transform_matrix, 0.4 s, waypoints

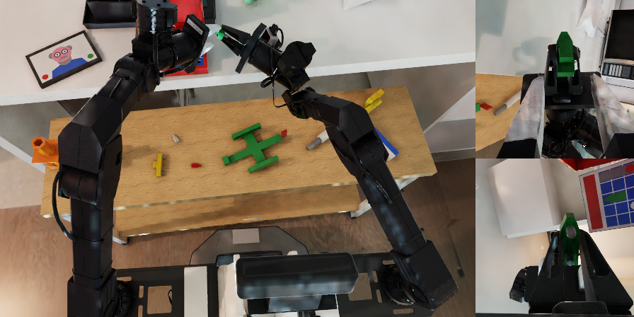R 560 51 115, 52 82 24, -21 40 -89, 16. L 532 76 131, 64 -63 -44, 21 -41 89, 39. Camera 6 55 705, 38 -3 -93, -6 -100 0
right matrix: 0.828 -0.211 0.520 0.560 -0.412 0.401 0.818 0.051 -0.381 -0.892 0.245 0.115; gripper: 0.016
left matrix: 0.739 0.208 0.641 0.532 0.661 -0.406 -0.631 0.076 0.129 0.890 -0.437 0.131; gripper: 0.039

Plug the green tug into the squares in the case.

right matrix: 0.828 -0.210 0.520 0.560 -0.413 0.401 0.818 0.051 -0.381 -0.892 0.245 0.115; gripper: 0.000
left matrix: 0.735 0.206 0.646 0.541 0.665 -0.405 -0.627 0.068 0.133 0.891 -0.435 0.125; gripper: 0.035
